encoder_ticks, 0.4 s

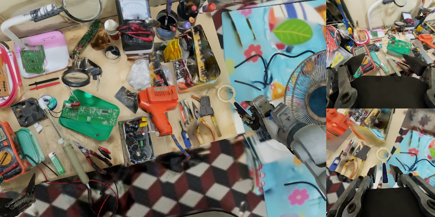R joints -97 37 33 109 34 -33 -14, 350 -330 67, 50 26 -83, 45 -89 0, 40. L joints 121 -72 -71 -135 -25 29 32, 294 334 246, 77 -22 -60, -27 -96 0, 101. Camera 259 -48 1059, 14 -3 -99, -22 -98 0
942,2463,2419,3292,2438,1673,1886,40,3430,1234,1239,515,1769,2378,2415,101

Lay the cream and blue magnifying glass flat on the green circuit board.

974,2420,2361,3272,2479,1689,1916,39,3430,1234,1239,515,1769,2378,2415,101
